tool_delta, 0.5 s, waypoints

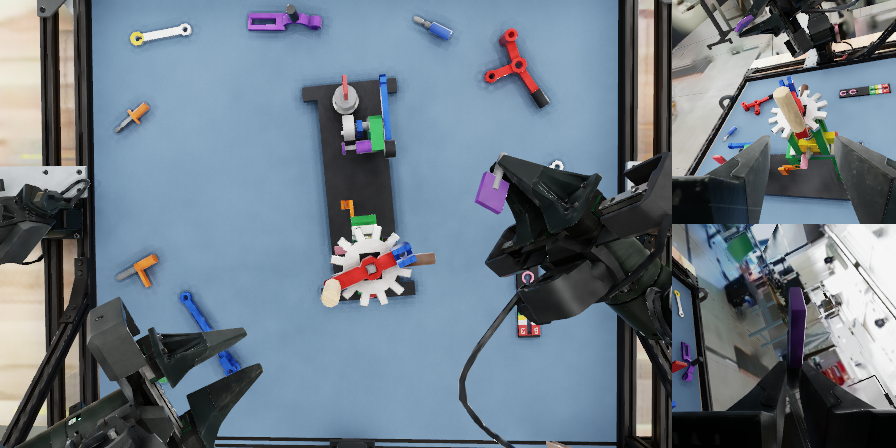R 141 385 40, -75 -1 66, 29 -90 33, 7. L -98 380 -127, 81 41 41, 26 38 -89, 38. Camera 697, -3 100 -2, 100 3 0

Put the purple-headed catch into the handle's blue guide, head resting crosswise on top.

R493518506494498502493 L500500500500500500501
